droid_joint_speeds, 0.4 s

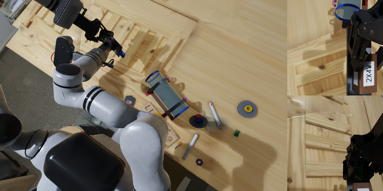R joints 124 105 -137 -58 -116 -69 186, 392 234 239, 60 35 -71, 78 -7 63, 30. L joints -52 -46 120 56 60 86 -77, 418 298 221, 21 -41 -89, -92 21 -31, 28. Camera 228 -95 763, 11 19 -97, 54 -84 -10

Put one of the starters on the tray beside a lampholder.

[0.00, 0.00, 0.00, 0.00, 0.00, 0.00, 0.00, 1.00, -0.03, 0.04, -0.01, -0.06, -0.02, 0.09, 0.03, 0.57]
